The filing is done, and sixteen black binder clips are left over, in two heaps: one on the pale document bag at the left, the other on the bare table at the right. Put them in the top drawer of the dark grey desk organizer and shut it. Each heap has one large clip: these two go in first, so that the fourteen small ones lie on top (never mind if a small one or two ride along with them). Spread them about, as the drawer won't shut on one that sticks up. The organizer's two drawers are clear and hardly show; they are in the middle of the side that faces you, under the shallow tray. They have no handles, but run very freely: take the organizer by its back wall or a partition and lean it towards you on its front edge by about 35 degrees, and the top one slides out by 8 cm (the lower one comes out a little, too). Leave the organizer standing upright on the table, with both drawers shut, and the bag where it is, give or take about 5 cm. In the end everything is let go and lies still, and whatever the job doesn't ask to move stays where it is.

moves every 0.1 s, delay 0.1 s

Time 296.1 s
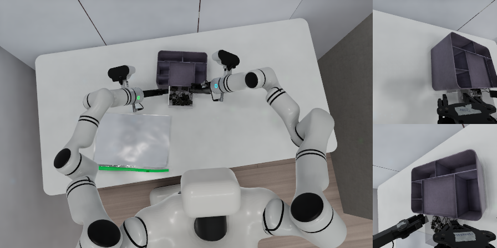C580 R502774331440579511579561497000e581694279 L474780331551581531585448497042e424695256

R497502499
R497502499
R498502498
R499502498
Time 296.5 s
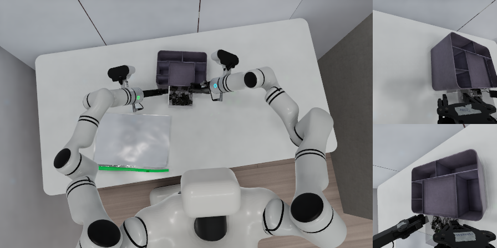C580 R501774331440579511580561497000e580694279 L474780331550581531585448497042e424695256

R499502498
R499502498
R499502498
R500502498
R500502498
R500502498
R500502498
R500502498
R500502498
R500502498
R498502498499499499500
R497502499499499498500
R497502499500500497500
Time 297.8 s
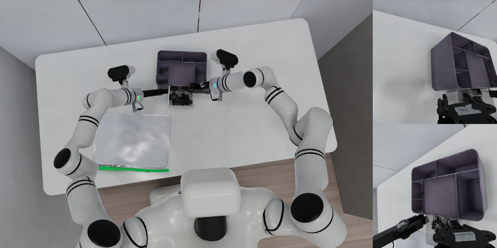C580 R501774331441580511580560497000e580693280 L474780331550581531585448497042e424695256

R496502498
R496502498500499498500
R496503498500499497500
R496503498
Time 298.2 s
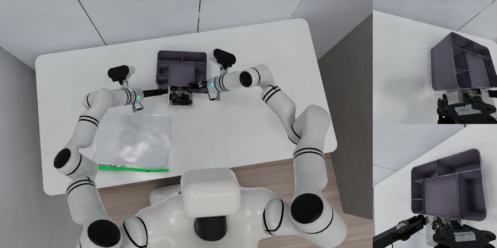C580 R500775331443582511582557497000e578692281 L474780331550581531585448497042e424695256

R498502498
R499502498
L495501502
L495501502
